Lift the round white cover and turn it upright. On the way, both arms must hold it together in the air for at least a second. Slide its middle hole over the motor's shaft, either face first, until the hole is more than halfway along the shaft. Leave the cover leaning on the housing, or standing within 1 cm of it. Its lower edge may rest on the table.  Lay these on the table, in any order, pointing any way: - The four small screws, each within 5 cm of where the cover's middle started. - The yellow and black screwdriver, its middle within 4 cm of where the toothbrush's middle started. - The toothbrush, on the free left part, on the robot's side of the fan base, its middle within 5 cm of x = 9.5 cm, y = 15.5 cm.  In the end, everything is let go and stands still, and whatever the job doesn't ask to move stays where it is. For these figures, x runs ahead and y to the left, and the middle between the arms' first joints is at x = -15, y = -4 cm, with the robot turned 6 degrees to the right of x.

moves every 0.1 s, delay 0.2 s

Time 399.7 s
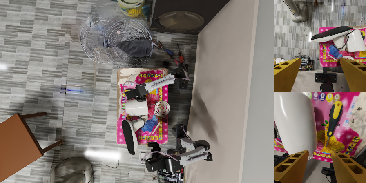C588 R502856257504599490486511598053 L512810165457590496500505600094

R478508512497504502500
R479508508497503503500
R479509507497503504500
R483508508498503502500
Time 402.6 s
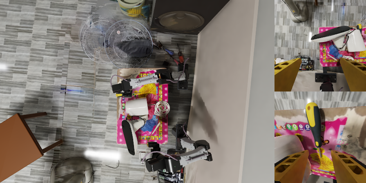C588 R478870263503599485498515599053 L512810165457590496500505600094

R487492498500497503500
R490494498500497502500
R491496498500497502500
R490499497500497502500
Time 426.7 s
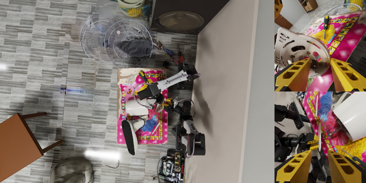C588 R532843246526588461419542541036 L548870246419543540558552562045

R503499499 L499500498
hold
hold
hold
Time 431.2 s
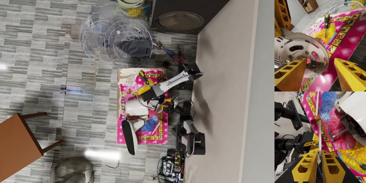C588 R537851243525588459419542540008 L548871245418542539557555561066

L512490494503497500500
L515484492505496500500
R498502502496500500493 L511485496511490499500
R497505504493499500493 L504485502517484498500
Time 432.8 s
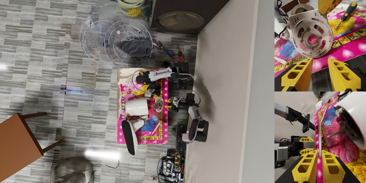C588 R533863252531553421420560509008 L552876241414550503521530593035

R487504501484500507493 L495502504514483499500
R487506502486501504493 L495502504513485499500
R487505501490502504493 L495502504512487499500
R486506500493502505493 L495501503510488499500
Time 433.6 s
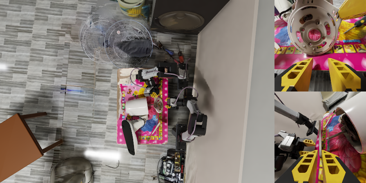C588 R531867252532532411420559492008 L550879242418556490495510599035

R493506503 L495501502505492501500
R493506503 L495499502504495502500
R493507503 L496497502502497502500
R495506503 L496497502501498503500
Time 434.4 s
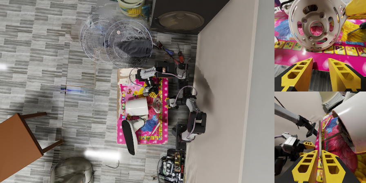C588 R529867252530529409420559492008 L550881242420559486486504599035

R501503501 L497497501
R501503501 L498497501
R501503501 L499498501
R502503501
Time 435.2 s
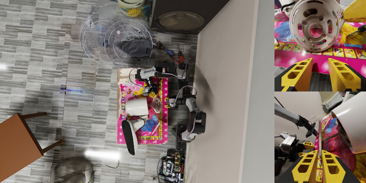C588 R529867252530529409419559492008 L549880242419557486485503599035

R500502502
R498502503
R495501505501499502493 L499500499
R493501507 L497500499
R492500505501499504493 L495501498
R493499502500499505493 L493501498
R493498500500499508493 L491501497
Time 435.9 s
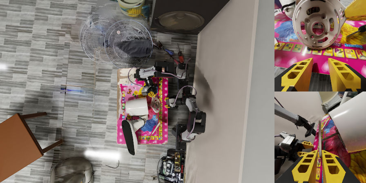C588 R526867253529530409418557492008 L549880242419557486485502599035

R492497500499499511493 L491501495
R491495500499499514493 L491500492496502500500
R489494499499499518493 L491500492496502500500
R489493499498499519493 L491499493497502500500
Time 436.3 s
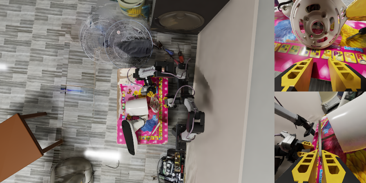C588 R524867254528531409416554492008 L546881243419557486483501599035

R492491499499498518492 L491498493
R495492500499498515492 L491497493
R496493500500498514492 L491496493
R498493500500499511492 L491495494
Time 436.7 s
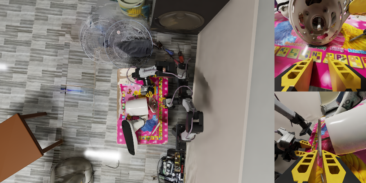C588 R521866253523533408409540491008 L543882242419557485483503599035

R500494500500499508492 L492496494
R503495500501499504492 L492496494
R504495500 L492496494
R504495500 L492497494
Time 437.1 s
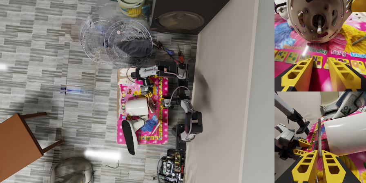C588 R519866253520534408405530490008 L540882241419557485484503599035

R505495500 L492497494
R505495500501499502514 L493497493
R507495500501500500511 L493498493
R508495501500500497508 L493498493
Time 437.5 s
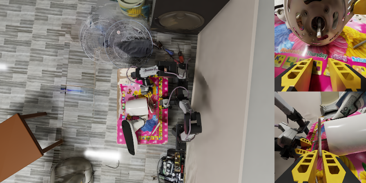C588 R518866253520535409404527490009 L537882241419556485484503599035

R504489501496503495500 L493498493
R500484506495504495500 L493499493
R498482510494505495500 L493499493
R492483510497510494500 L494499493499502498500
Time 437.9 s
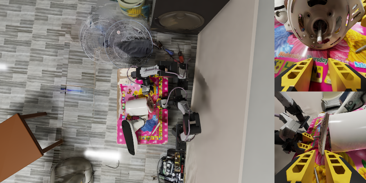C588 R520868256522541411404525488019 L534882240418556485484503599035

R488486507499515492500 L494500493498502498500
R487487504501520487500 L494500494498502498500
R491486503501524481500 L493500494499502497500
R493488501501526476507 L490500494499502497500
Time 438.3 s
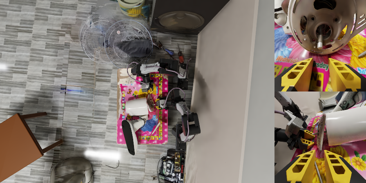C588 R517867261516544412403523494019 L531882240418555485483503599035

R495489499500526473507 L488500493498502497500
R500489497497521475500 L493501494498503497500
R503489496495519476500 L495501494498503497500
R503491496495517479500 L496501495498503497500
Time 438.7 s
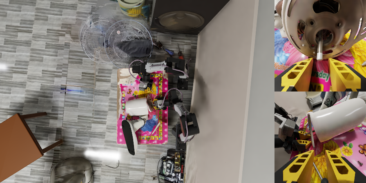C588 R513867263500551414406529517025 L526882239418555484482502598035

R502490496495517481500 L494500495499503496500
R503490495494515483500 L495500495499503496500
R505489494493511485500 L496501495499503496500
R508490493492507487500 L496501496499503497500
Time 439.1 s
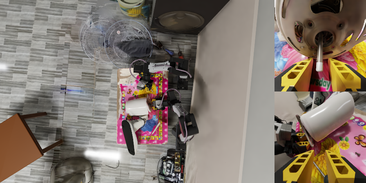C588 R511868264492555417413537533025 L523882238418555484483503598035

R508490492491504490500 L496500496499503497500
R508489492491503492500 L499500496499503497500
R507489491491503493500 L502501496499503497500
R506489492491502494500 L503501496500502497500
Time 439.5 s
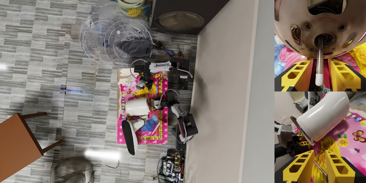C588 R511868265491557418418542538025 L521882238418555484483503598035

R504489493492501496500 L504501496500502497500
R502492494494500498500 L504501496500502497500
R500494496496500500500 L503501497500502497500
R500497497 L503501498500502497500
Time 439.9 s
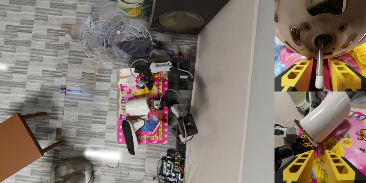C588 R512866263492553416421548538025 L521882238418555484483504599035

R501499499 L502501499
R501500500
hold
hold
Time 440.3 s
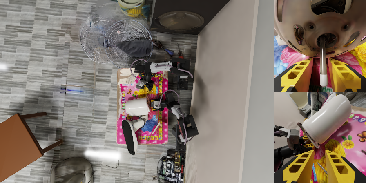C588 R512865263492550414421549537025 L521882237419557485485504599035

hold
R496503502503505497500 L509498501
R492505504506511493500 L518495502
R489506505507515490500 L530490505
R490507506508517486500 L537485510505499500500
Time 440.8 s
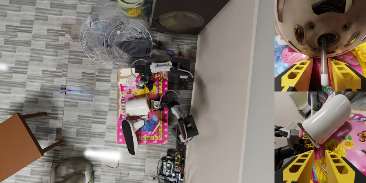C588 R512865263490551415422549539025 L522882236420557484485506599035

R492508505507515486500 L534483515509498501500
R492508505508516486500 L530474516513497501540
R491508506508517486500 L528466515513497501540
R492507505508516488500 L523468514513497501537
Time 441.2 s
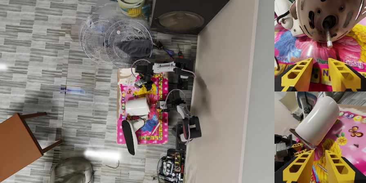C588 R509865264482557420433553552025 L535880234422560482489516598046

R491508506508517488500 L513465508514497500520
R491508506508517488500 L505462498511498499509
R491508506508516489500 L501464496509499499500
R491507506508515490500 L495467490506500498500
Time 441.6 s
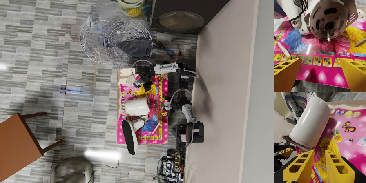C588 R507866265478564426448556564025 L542871234424563484488511599093

R490507506508515490500 L490470483502501497500
R489506507508516491500 L486468476500501496500
R489504506507512495500 L491478483498502498500
R487501507507513496500 L490481483497503498500
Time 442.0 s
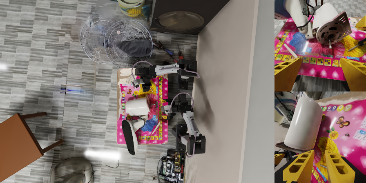C588 R506868265476571433464557574025 L540860230427567489487502599094

R486501506507513495500 L487480479496503496500
R485501506508515494500 L482473473497503496500
R485499506507512496500 L488479482497504498500
R483497507507512497500 L488481483496505497500
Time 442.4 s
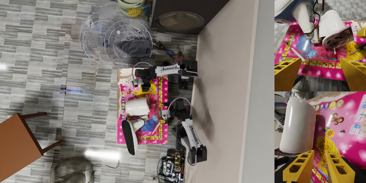C588 R506869266475576440477556580025 L536853223430571490487501599094

R481496507508513497500 L486480480495505495500
R482496507508515495500 L481472476497504495500
R484497506507512497500 L487476488499505497500
R483498507507513496500 L486473490499506497500
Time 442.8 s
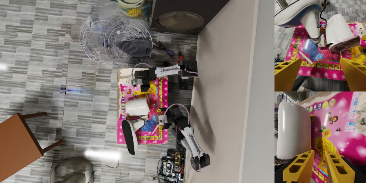C588 R504870266474580446489553584025 L532847213434574489488504599094

R483498507508513495500 L484472485499506495500
R481498507509515494500 L479466479500505495500
R483501506507512496500 L486472489500506498500
R484504507507513495500 L487474489500507497500
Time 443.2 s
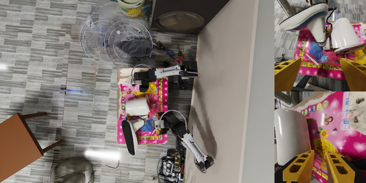C588 R503869267474584453501549587025 L527841206439578489489506599094

R485507507508514493500 L485474484499506496500
R484506507509515492500 L480467477500505496500
R484505507508512495500 L486474488500506498500
R484505508508512495500 L487476488500508497500
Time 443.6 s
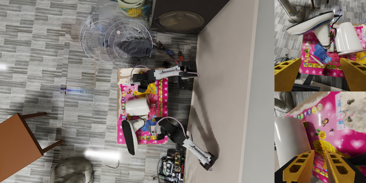C588 R501868267475588460514545588025 L522835198443582490490506599094

R484506508509513494500 L486476483500507495500
R483507507509515493500 L482470476500506496500
R482507507510516493500 L483469475500507496500
R483507508510517493500 L485471474500508496500
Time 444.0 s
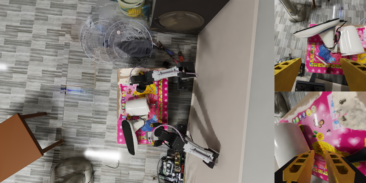C588 R500869268478592466526539588025 L519829189448585491492506600094

R482507508510517493500 L485471474501508496500
R482507509510517493500 L487471473501508497500
R482507508510517493500 L488472474501508497500
R483507508510516494500 L490474478500508498500
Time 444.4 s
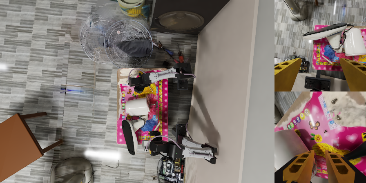C588 R498869268483595475542530586025 L515821177454588492493506600094

R484507507509512496500 L491479486500508500500
R484507508509512496500 L491481489500507501500
R485508507509512495500 L492482490500505500500
R485509507509512495500 L491483490500504500500
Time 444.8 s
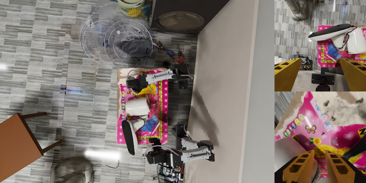C588 R496870268488598482554522581025 L514815169457590494497505600094

R486509506509511496500 L492485491
R487507506508509498500 L493488494
R486508506508510497500 L494491498
R486510507509512495500 L494493500
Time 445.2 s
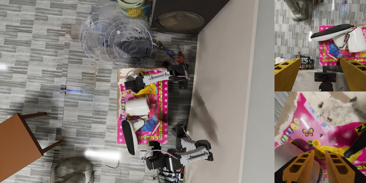C588 R495871269493599487563515576025 L514812165459591495500505600094

R485513507510514494500 L494494500
R487515507510514494500 L494494500
R488515506510513495500 L495494499
R489511506509509497500 L496495499
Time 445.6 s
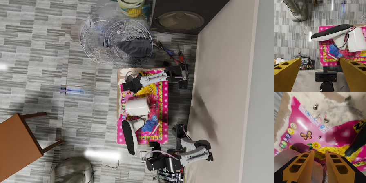C588 R493872269499600491572507570025 L513811165458591495501506600094

R490509505508506499500 L498497500
R490507505506503501500
R490507505506502501500
R491507506506501500500
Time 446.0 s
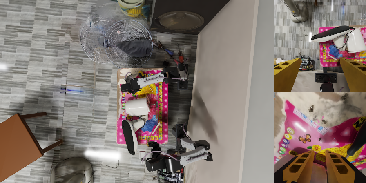C588 R492874269502600495577502564025 L512810165457590496501505600094

R492507506506501500500
R494506505505500500500
R496504503503500500500
R497501501
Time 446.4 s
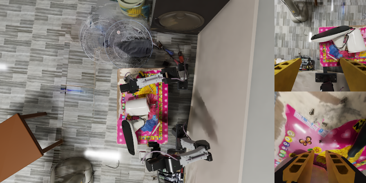C588 R491875270502600498578500563025 L512810165457590496501505600094

hold
hold
hold
hold
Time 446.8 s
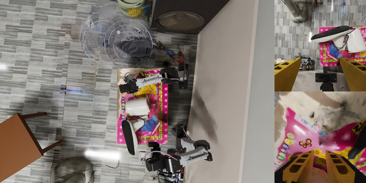C588 R490875270502600500578499563025 L512810165457590496501505600094

R501504501500506500500
R501507502499511500500
R503510503500517499500
R504513504499520499500
R506516505500521499500
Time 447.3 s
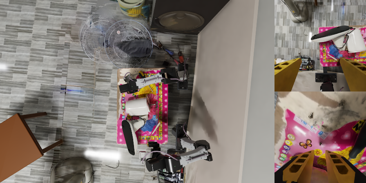C588 R489876270501600500581499558025 L512810165457590496501505600094

R508517505500520498500
R508518504500515497500
R507518504500510497500
R508518504500506497500
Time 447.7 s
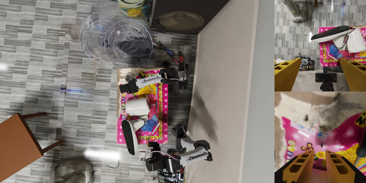C588 R489878270500600499591501542025 L512810165457590496501505600094

R509517504500504497500
R509516504500502497500
R509517504500501497500
R509515504500501497500
